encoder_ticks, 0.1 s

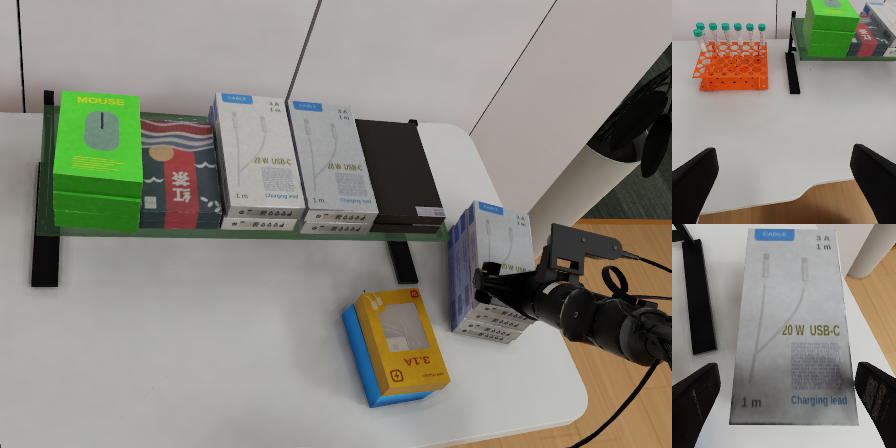R joints -22 76 -21 2 -2 -3, 283 -409 120, 63 -21 -75, -32 -95 0, 99. L joints -6 1 -28 -1 65 -2, 101 293 267, 84 -13 -53, -12 -99 6, 100. Camera -110 200 859, 52 -38 -76, -25 -92 29
1796,2909,1807,2070,2021,2015,99,1980,2065,1729,2033,2787,2031,100

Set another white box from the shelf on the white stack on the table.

1923,2798,1725,1990,2214,2111,100,1980,2065,1729,2033,2787,2031,100
